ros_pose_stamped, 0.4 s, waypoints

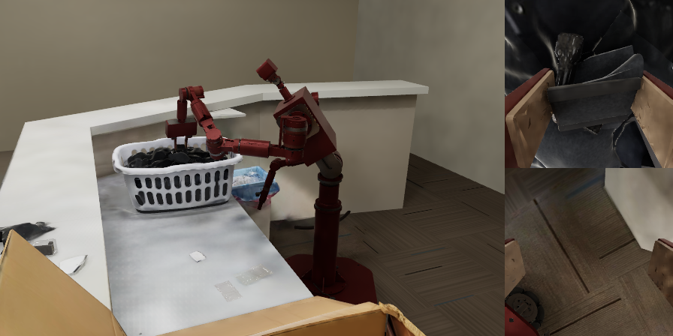R 415 -417 -266, 31 -1 -95, 0 -100 1, 74. L 728 162 293, 17 -26 -95, -84 -55 0, 43. Base. Camera 60 2149 933, 15 -93 -34, -99 -16 0
right_pose: {position: {x: 0.4147, y: -0.4175, z: -0.2664}, orientation: {x: 0.988, y: -0.001, z: 0.155, w: 0.006}}
right_gripper: {position: 0.0740}
left_pose: {position: {x: 0.7285, y: 0.1623, z: 0.2925}, orientation: {x: 0.869, y: -0.470, z: 0.138, w: 0.073}}
left_gripper: {position: 0.0430}
base: {forward: 0.0000, left: 0.0000, turn_left: 0.000}

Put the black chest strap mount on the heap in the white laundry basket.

right_pose: {position: {x: 0.4151, y: -0.4172, z: -0.2664}, orientation: {x: 0.988, y: -0.001, z: 0.155, w: 0.006}}
left_pose: {position: {x: 0.7288, y: 0.1603, z: 0.2885}, orientation: {x: 0.868, y: -0.472, z: 0.137, w: 0.071}}
left_gripper: {position: 0.0000}
base: {forward: 0.0000, left: 0.0000, turn_left: 0.001}
